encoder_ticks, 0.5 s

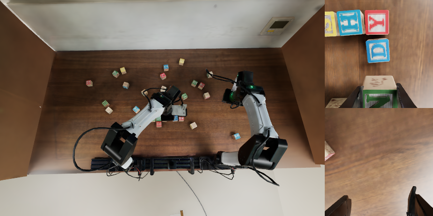R joints -10 91 71 -57 2 10, 331 -318 130, 23 -8 -97, -30 -95 1, 55. L joints -38 101 74 -53 11 52, 256 5 90, -1 -24 -97, -100 -2 1, 29. Camera 38 53 933, 30 0 -95, -1 -100 0
1929,3086,2855,1405,2071,2160,55,1610,3203,2887,1440,2169,2641,29

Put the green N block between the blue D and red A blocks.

1929,3086,2855,1405,2071,2160,55,1607,3215,2845,1499,2168,2632,0
